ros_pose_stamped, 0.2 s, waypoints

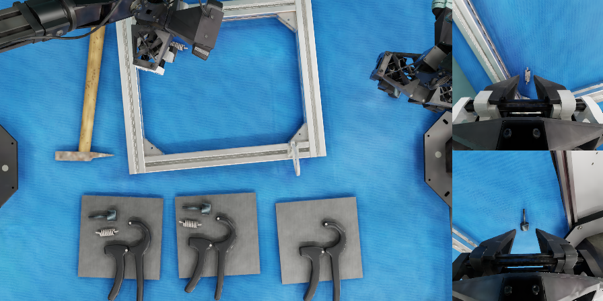R 125 -329 38, -1 -1 -100, -40 -92 2, 44. L 223 81 27, -5 -22 -97, -96 29 -2, 30. Camera 1 -3 836, 2 -1 -100, -2 -100 1
right_pose: {position: {x: 0.1247, y: -0.3288, z: 0.0378}, orientation: {x: 0.979, y: -0.206, z: -0.004, w: 0.008}}
right_gripper: {position: 0.0438}
left_pose: {position: {x: 0.2229, y: 0.0808, z: 0.0268}, orientation: {x: 0.590, y: -0.799, z: 0.075, w: 0.085}}
left_gripper: {position: 0.0298}

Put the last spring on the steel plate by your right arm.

right_gripper: {position: 0.0442}
left_pose: {position: {x: 0.2177, y: 0.0840, z: 0.0148}, orientation: {x: 0.588, y: -0.802, z: 0.061, w: 0.085}}
left_gripper: {position: 0.0293}
